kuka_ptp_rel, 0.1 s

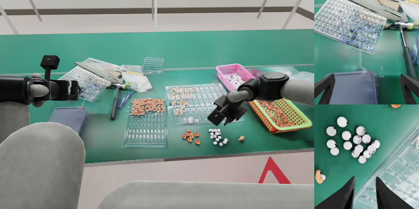R joints -48 62 -63 -109 -27 -2 -68, 451 -207 55, 0 0 -100, 76 65 0, 28. L joints 12 33 39 -138 28 79 -21, 500 397 162, 75 1 -66, 0 -100 -1, 89. Torso joints 559. Base. Camera 67 57 556, 68 0 -73, 2 -100 1

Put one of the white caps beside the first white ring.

R: PTP_REL {A1 0.55, A2 -0.20, A3 -0.10, A4 0.51, A5 -0.65, A6 0.00, A7 0.36}
R: GRIP(29.0)
L: GRIP(88.9)
